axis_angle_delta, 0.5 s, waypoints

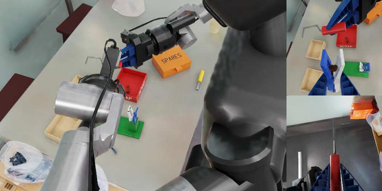R 397 -91 268, 55 84 3, -10 10 -99, 16. L 369 13 289, 31 -64 -70, -95 -22 -22, 19. Camera 85 414 937, 22 -53 -82, -92 -38 0

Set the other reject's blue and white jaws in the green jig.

right rotation: -0.62 0.72 0.30 0.1; gripper: 0.0
left position: 6.5 -2.5 -0.9; rotation: -0.07 -0.92 -0.39 34.4; gripper: 0.0
